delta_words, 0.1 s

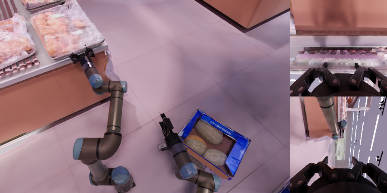R 79 935 521, -37 0 93, 0 -100 0, 87. L -441 854 992, -50 -8 86, -87 0 -50, 87. Camera 1600, -1 82 58, 100 1 0

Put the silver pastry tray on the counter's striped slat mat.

L left 15 down 1 away 21 tipaway 0 open 1
